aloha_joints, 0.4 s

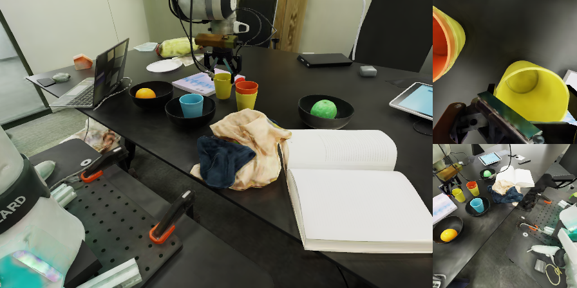R joints 10 61 12 -68 -14 127 8, 712 240 84, 0 0 -100, -29 96 0, 78. Camera 47 -307 419, 60 53 -60, 65 -76 -2
[0.183, 1.063, 0.207, -1.182, -0.239, 2.219, 0.134, 0.88]

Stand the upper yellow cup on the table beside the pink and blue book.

[0.183, 1.087, 0.205, -1.172, -0.241, 2.241, 0.124, 0.44]
